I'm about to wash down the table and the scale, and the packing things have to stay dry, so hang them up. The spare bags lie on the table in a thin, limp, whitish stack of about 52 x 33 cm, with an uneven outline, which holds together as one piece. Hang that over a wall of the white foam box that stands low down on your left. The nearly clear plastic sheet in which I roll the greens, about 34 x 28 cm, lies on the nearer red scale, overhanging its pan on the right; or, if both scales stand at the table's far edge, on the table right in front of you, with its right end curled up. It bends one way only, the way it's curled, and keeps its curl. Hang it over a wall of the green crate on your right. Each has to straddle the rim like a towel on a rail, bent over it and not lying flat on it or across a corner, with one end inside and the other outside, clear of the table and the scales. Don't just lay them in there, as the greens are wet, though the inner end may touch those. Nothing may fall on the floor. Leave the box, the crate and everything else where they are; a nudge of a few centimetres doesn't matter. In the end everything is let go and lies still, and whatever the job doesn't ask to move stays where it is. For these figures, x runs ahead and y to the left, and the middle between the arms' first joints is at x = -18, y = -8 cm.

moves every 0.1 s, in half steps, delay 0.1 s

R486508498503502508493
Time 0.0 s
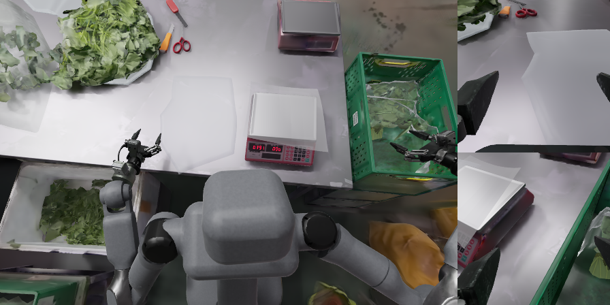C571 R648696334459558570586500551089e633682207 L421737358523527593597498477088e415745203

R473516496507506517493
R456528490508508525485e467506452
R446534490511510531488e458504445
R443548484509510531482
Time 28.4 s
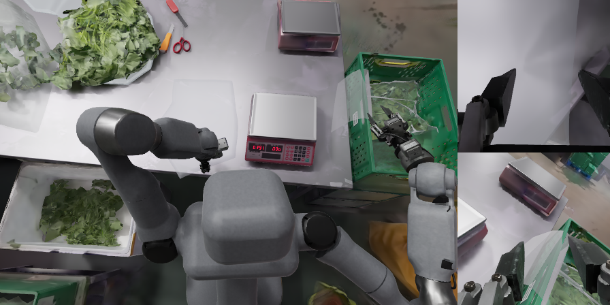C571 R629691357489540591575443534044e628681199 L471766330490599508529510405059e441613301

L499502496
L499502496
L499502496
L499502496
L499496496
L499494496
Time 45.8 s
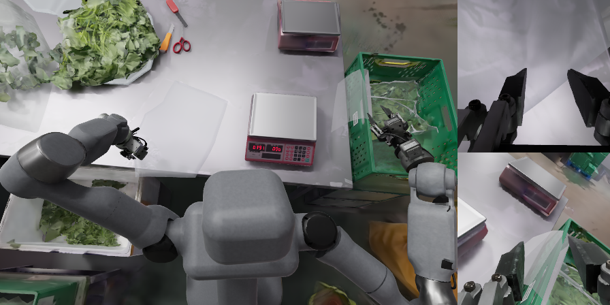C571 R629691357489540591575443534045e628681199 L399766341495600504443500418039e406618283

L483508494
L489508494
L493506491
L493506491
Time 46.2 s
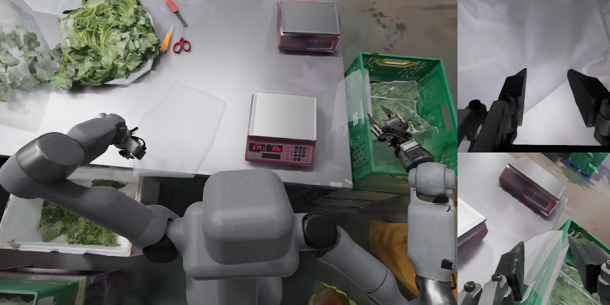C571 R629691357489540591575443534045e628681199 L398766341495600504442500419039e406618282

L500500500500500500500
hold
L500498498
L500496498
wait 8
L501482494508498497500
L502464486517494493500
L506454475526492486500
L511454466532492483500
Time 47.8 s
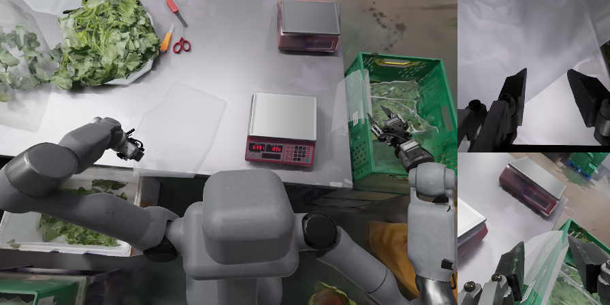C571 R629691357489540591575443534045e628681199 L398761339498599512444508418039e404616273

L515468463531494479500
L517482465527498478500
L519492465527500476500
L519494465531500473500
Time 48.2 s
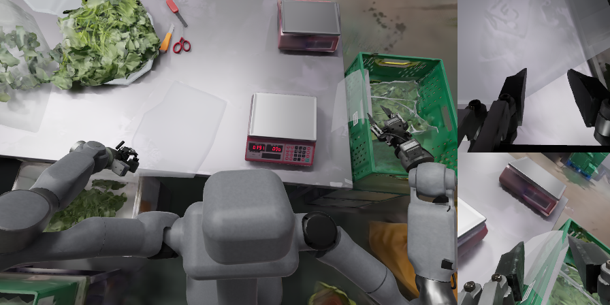C571 R629691357489540591575443534045e628681199 L400755333511594532448533421039e400616249

L522498458531496473500
L520500457531492473500
L522502456531488475500
L520502457529484478500
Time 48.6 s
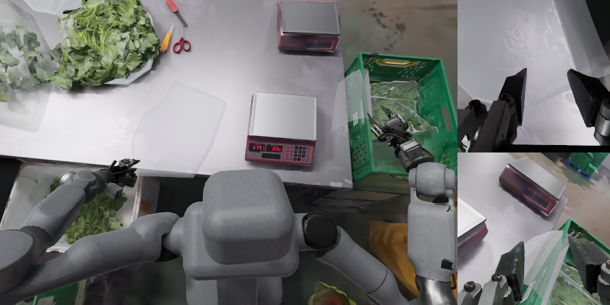C571 R629691357489540591575443534045e628681199 L404754325526581552458558431039e398620232

L524504458528480484500
L523506460526476486500
L529510461523476489500
L525512466521474493500
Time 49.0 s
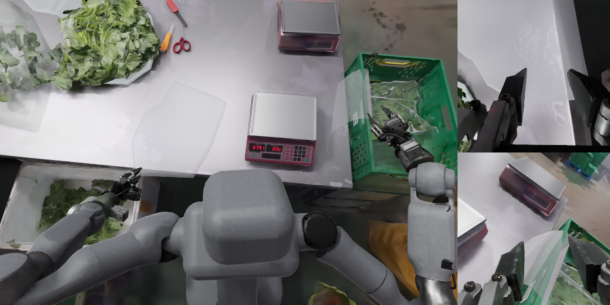C571 R629691357489540591575443534045e628681199 L408755318525566571473575440039e397625224

L534518469525474492500
L540526468527476492500
L544542471527478490500
L545550477527482488500
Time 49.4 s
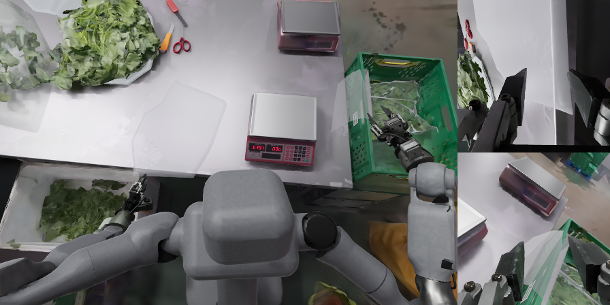C571 R629691357489540591575443534045e628681199 L414758312513550586486587452039e388636223

L540548482523488489500
L528542484517492491500
L513524490508498497500
L503512493
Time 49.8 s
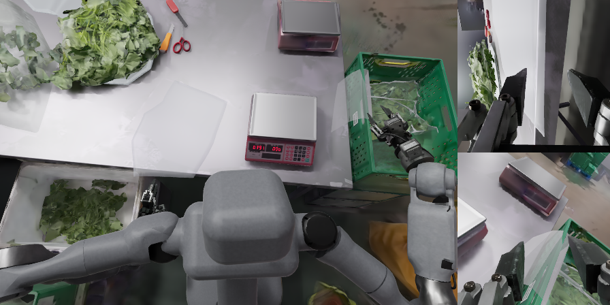C571 R629691357489540591575443534045e628681199 L421766310509535593496594465039e373659230

hold
hold
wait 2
L501498520
L502496540504500499500
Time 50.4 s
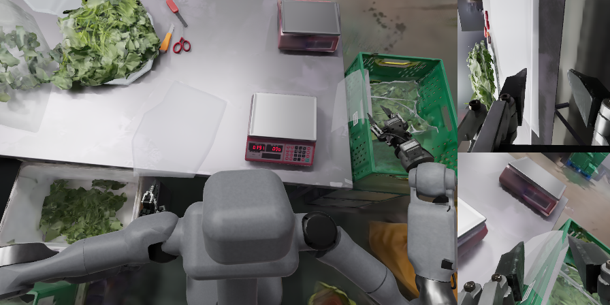C571 R629691357489540591575443534045e628681199 L421767309509536593496593465039e373661231

L505492552
L507494549
L505492548500500500495
L507492548500500500495
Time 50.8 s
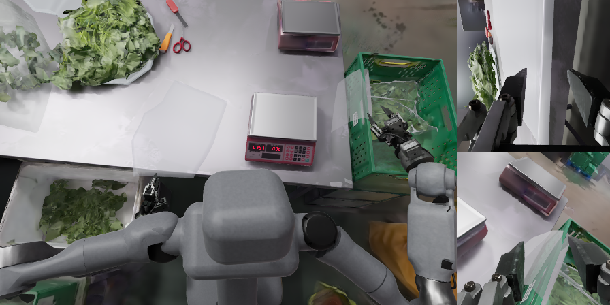C571 R629691357489540591575443534045e628681199 L422767318509535593496594465039e372663232

L504490530502500500477
L504488514504500499480
L501488506502500500469
L501484508500500500479
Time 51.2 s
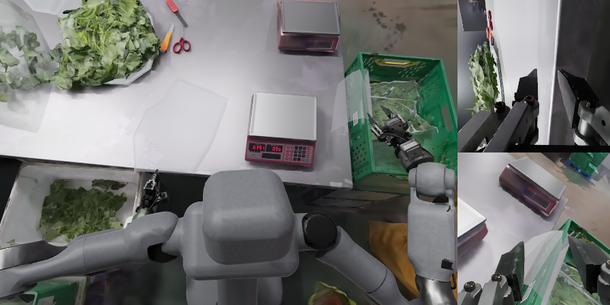C571 R629691357489540591575443534045e628681199 L422765323509534594496594466016e372664232

L501488506500500500488
L502496502500500500491e502500488
L502498500500500500491e503502490
L500498500500500500491
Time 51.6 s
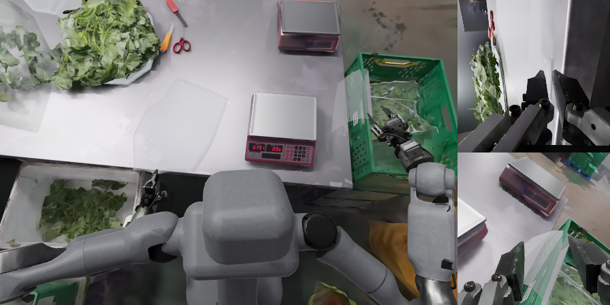C571 R629691357489540591575443534045e628681199 L422764323509534594496594466010e373662230

L502500502
L502500502
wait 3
L491474509500502500491
L481450521502506500491
L467414537504510501491
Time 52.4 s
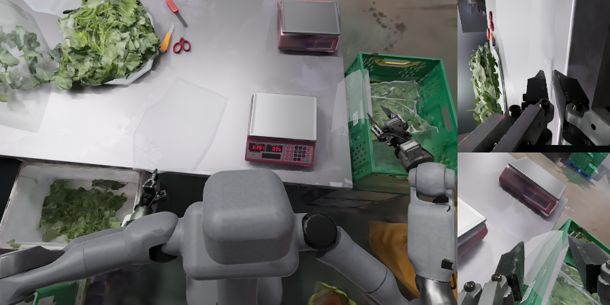C571 R629691357489540591575443534045e628681199 L421761324510535593496594465009e375658226

L460396544504512501491
L457380551507512503491
L457380553507512503491e570424455
L451382550505508505491e568432466
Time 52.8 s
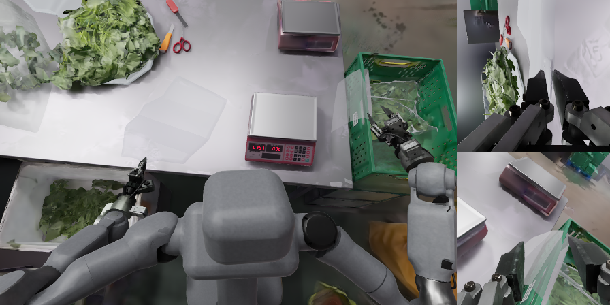C571 R629691357489540591575443534045e628681199 L414742332518534592494594467009e388642213

L445392542501504510491
L438394533500496512491
L434396530498492512491
L426398521496488513491
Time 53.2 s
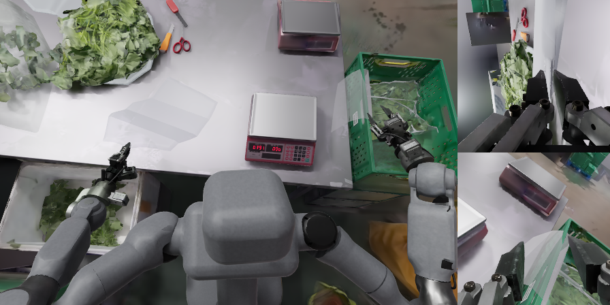C571 R629691357489540591575443534045e628681199 L403722340517536592490593466009e402631207

L423402515496484515491
L414408504494478517491e583442500
L411412497492476517491e586440510
L406414491490474518491
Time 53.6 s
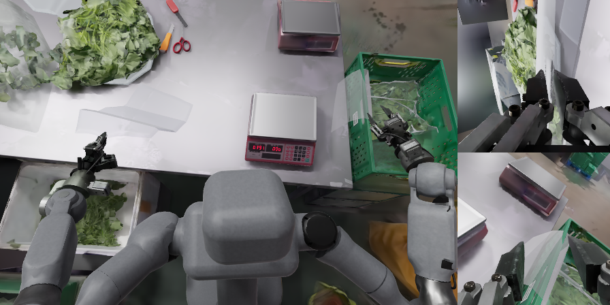C571 R629691357489540591575443534045e628681199 L388703341501541591487591460010e417621204

L404412492490474516491
L405416483488476514491
L404422478488478514491
L408438463485480510491e535486505
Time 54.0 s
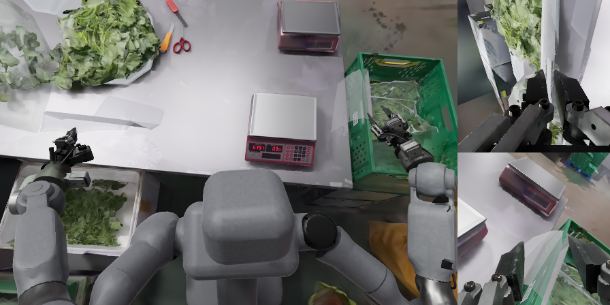C571 R629691357489540591575443534045e628681199 L370688338482548586488585450010e432613207

L412452452483482507491e524496497
L423464440482484505491
L426474432482486505491
L431498417478488499491e500510484
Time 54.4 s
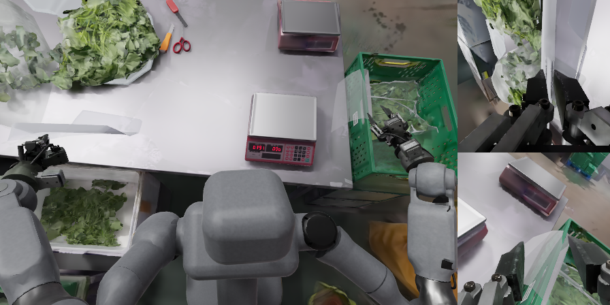C571 R629691357489540591575443534045e628681199 L355682327471558576491577437010e437611207

L436510406473490498491e486520474
L441514401475492497491
L440522395473492498491
L442530389469492496491e479518483
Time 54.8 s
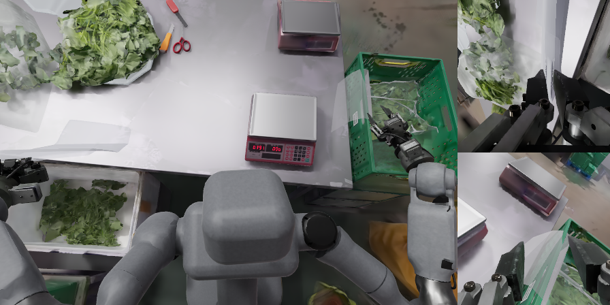C571 R629691357489540591575443534045e628681199 L344687308469573561497563423010e436612205

L442532391469492496491e468524476
L447526399473492498491
L447528397472490500491
L455524415476492501491e478514489
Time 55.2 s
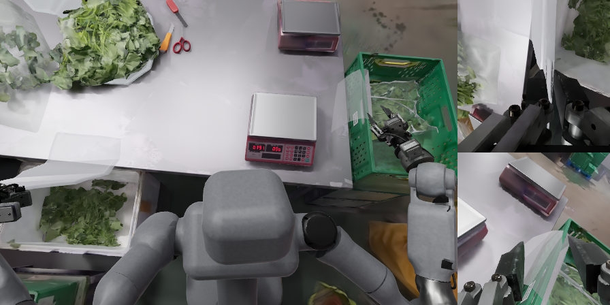C571 R629691357489540591575443534045e628681199 L334694286469585542502545411010e432615203

L466522434480494501491e475524479
L480506471492496501491
L489494492
L494494499
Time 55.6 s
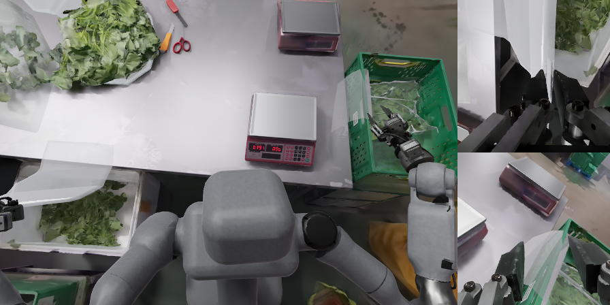C571 R629691357489540591575443534045e628681199 L330699275468590530505534406010e429617201

L494494499
L496494499
L496494499
L496496501
L496496501
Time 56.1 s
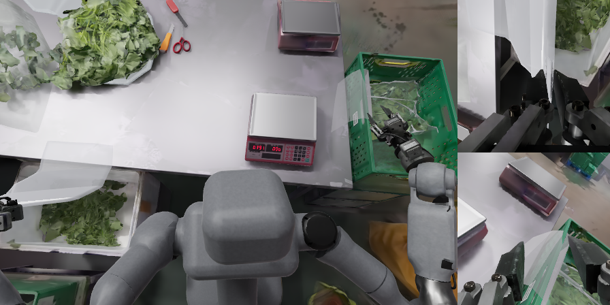C571 R629691357489540591575443534045e628681199 L329698275467590530506534406010e429617201

hold
hold
hold
hold
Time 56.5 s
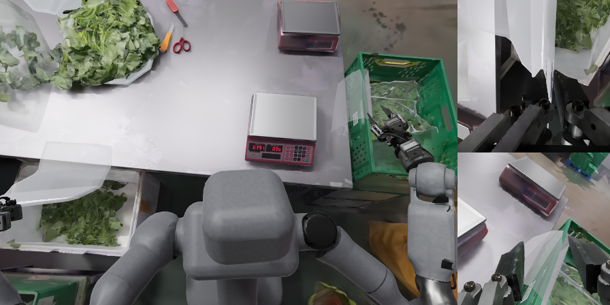C571 R629691357489540591575443534045e628681199 L329698275467589530506534406010e428617201

L498524486498502500491
L496548474496504499491
L496578456497506494491e471556450
L495594448499510492491e465572440
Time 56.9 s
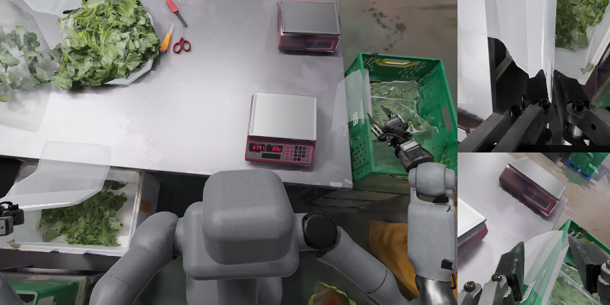C571 R629691357489540591575443534045e628681199 L327703271467590528504531405010e427621199

L493606438501510490491
L493608436503508490491
L491606437503508490491
L491602441501508490491
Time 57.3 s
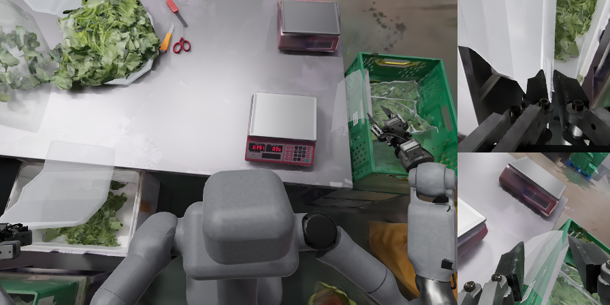C571 R629691357489540591575443534045e628681199 L325723259473591530499531405010e420632190

L497598438489508494491
L498598432481506497491
L499582454488506500491e471510510
L501572467490506501491e473498524
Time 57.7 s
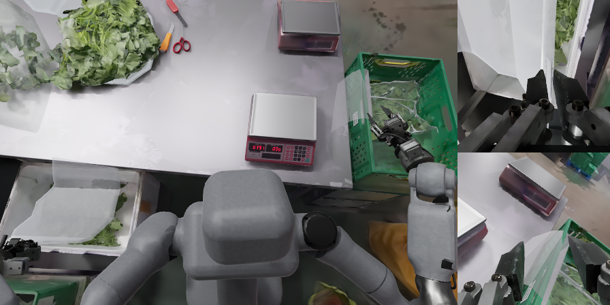C571 R629691357489540591575443534045e628681199 L323742248477594526494525403010e415628197

L502564445488502500491
L503558435494500499491
L499546421501496496491
L495540412507492495491e487504506
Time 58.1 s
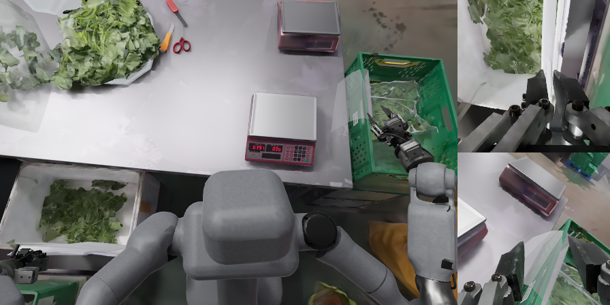C571 R629691357489540591575443534045e628681199 L323754237477595521492520402010e411630198

L494534400507490495491e482498517
L493534384503490493491
L494536390503490493491
L493542398503490493491e467524507
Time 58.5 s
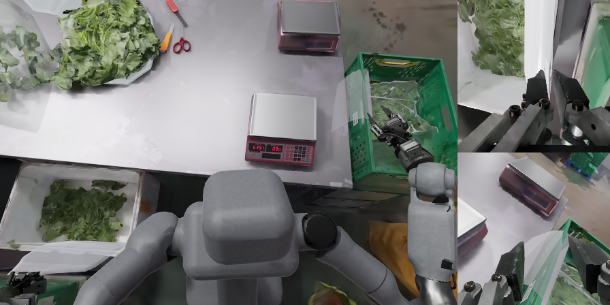C571 R629691357489540591575443534045e628681199 L322760219480595525498525403010e409633198

L495552408501490492491e449522526
L496558404495490491491
L497564411495490491491
L498572419494488489491e443550522
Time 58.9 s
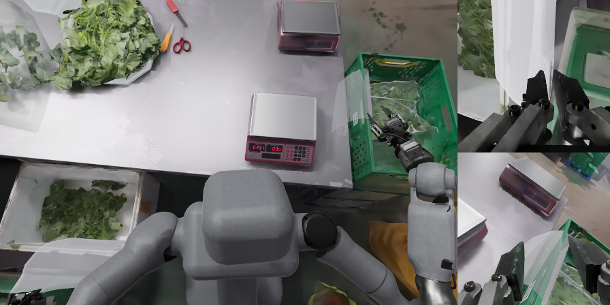C571 R629691357489540591575443534045e628681199 L320771204483595526505527404010e401640199

L499576425494490489491e432552536
L503580409486492488491
L507566394482490488490
L508554402484492490490e464552515
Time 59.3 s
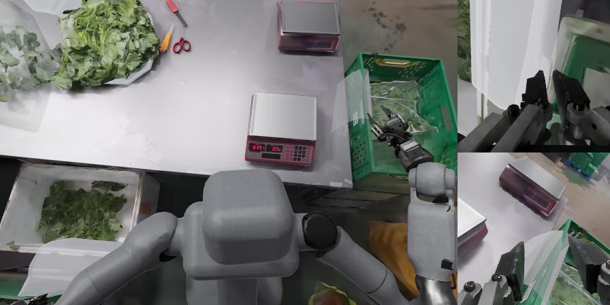C571 R629691357489540591575443534045e628681199 L319785197488595528512529405011e390651203

L506530432489496494490e474528518
L510512454489498495490
L509498464492498499490
L510498468492498499490
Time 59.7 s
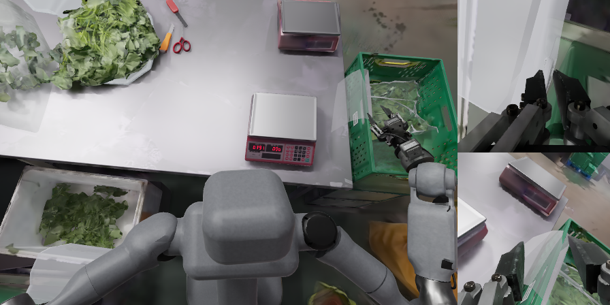C571 R629691357489540591575443534045e628681199 L318790190490596524515526405011e386657205

L510498470492500499490
L510498470493500497490
L510498468493498497490
L508500469493498497490
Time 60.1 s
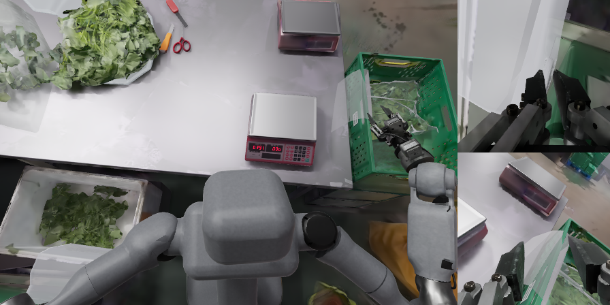C571 R629691357489540591575443534045e628681199 L319790190490597524515525404011e386656205

L508500471494498499490
L508500471494500499490
L508500471492500499490
L508500471492500499490
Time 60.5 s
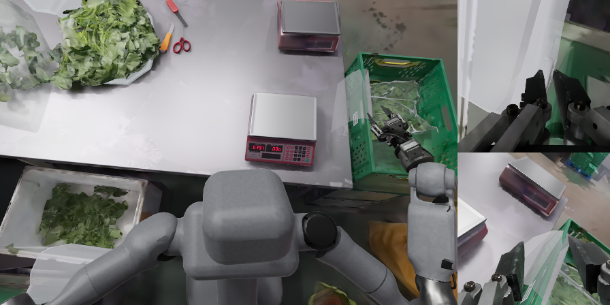C571 R629691357489540591575443534045e628681199 L319790190490597524515526405011e386657205

L510500470494498499490
L510498470494498499490
L508498471494498499490
L508500471493500497490
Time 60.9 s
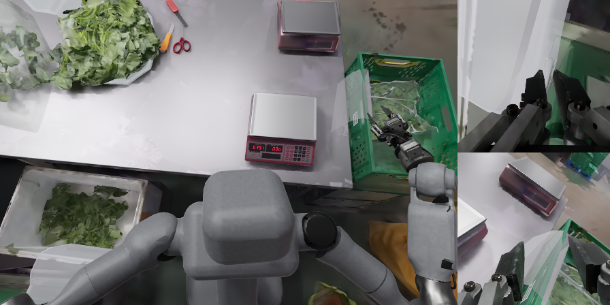C571 R629691357489540591575443534045e628681199 L319790190490597524515525404011e386657205

L508500471493500497490
L508500471494498499490
L508500471492498499490
L508498473492500499490
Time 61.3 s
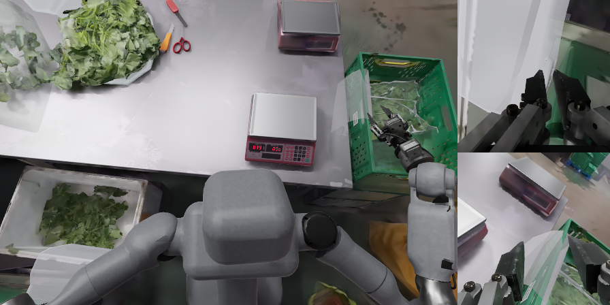C571 R629691357489540591575443534045e628681199 L319790190490597524515525405011e386657205

L508498473494500499490
L508498471494500499490
L508498471494498499490
L510508472498504500490
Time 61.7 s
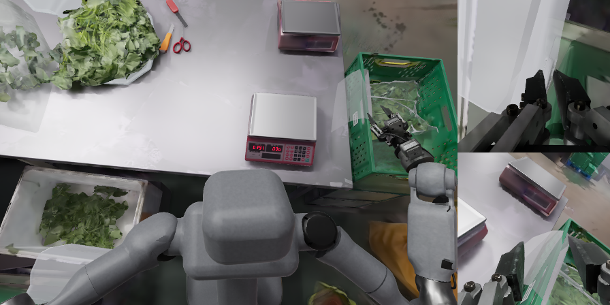C571 R629691357489540591575443534045e628681199 L319790190490597524515525404011e386657204

L510518472501512504490
L512530474505518509490
L513538478510522511490e497546482
L515544480512520510490e496556484
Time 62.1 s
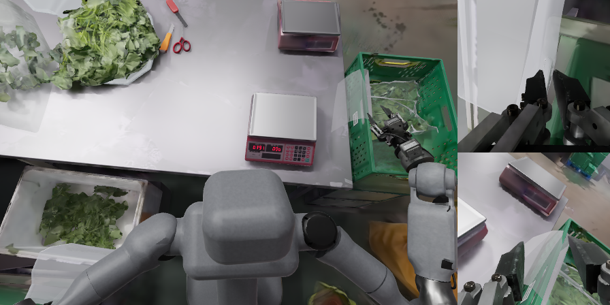C571 R629691357489540591575443534045e628681199 L319794190487594531503532405011e387662201

L515548480509518507490
L516546484507512503490
L510544488507508503490
L509546493506504501491
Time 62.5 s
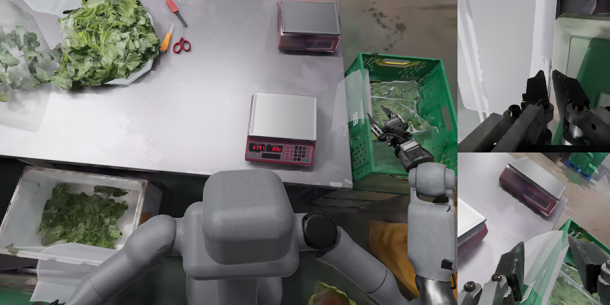C571 R629691357489540591575443534045e628681199 L320802191486590541490540409010e387673197

L509548495508500499491
L510546497506498497491
L508544499506498497491
L508528497
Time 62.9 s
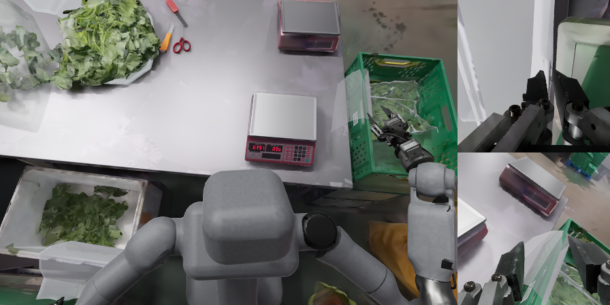C571 R629691357489540591575443534045e628681199 L321810192486587547489546412009e389684194

L505514493
L505504493
L505504495
L505504495
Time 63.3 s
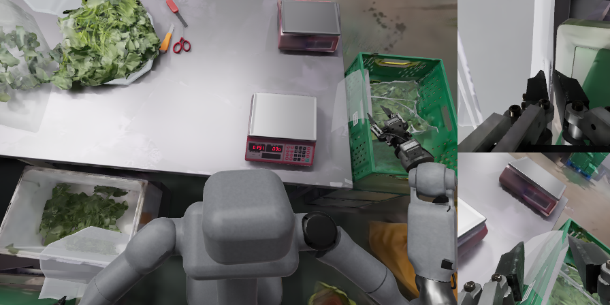C571 R629691357489540591575443534045e628681199 L321812192486587548489547412009e389687194

L505504495
L505504495
L506504497
L504502497
L504502497
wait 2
L502500498500500500521
L502500498500500500521
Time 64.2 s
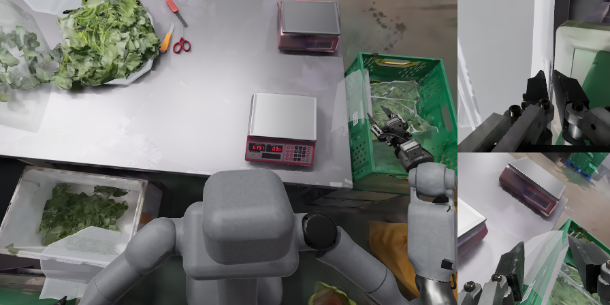C571 R629691357489540591575443534045e628681199 L321812192487587548490547412010e389687194

L500500498500500500518
L495498507502500502507
L493496509
L495498511
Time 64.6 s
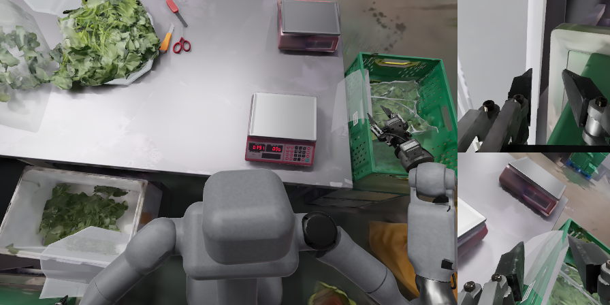C571 R629691357489540591575443534045e628681199 L322813190487587547490546412029e390687193

L497498508
L499500506
L501474496498502502505
L506450489497502507505
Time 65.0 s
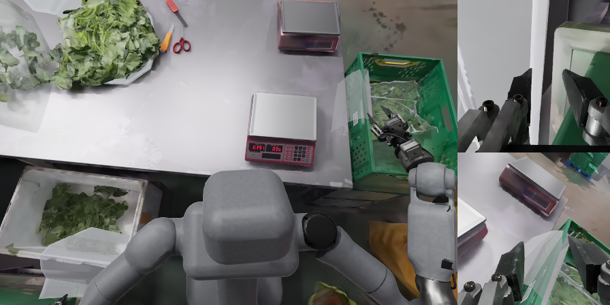C571 R629691357489540591575443534045e628681199 L322812191486587548489547412030e390686193

L520440483497502507508
L536444487499500504506
L566458497500502502496
L594470507
